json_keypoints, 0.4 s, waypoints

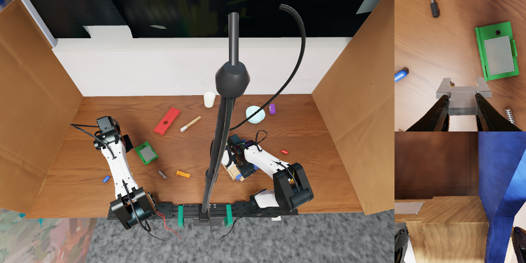R 196 -206 60, 8 -19 -98, -88 -47 2, 83. L 239 369 217, 36 18 -91, 45 -89 0, 19. Camera -184 42 995, 55 -2 -84, -2 -100 1
{"right": {"points": [186.3, -183.0, 177.5, 241.7, -181.5, 59.1, 150.4, -229.9, 61.0]}, "left": {"points": [195.2, 347.2, 326.4, 247.8, 351.7, 216.9, 230.1, 386.6, 216.8]}}

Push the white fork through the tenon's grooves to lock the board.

{"right": {"points": [183.5, -178.5, 200.8, 238.6, -174.9, 82.2, 147.7, -225.3, 84.0]}, "left": {"points": [211.4, 335.3, 327.4, 259.3, 339.6, 216.7, 252.0, 364.0, 217.5]}}
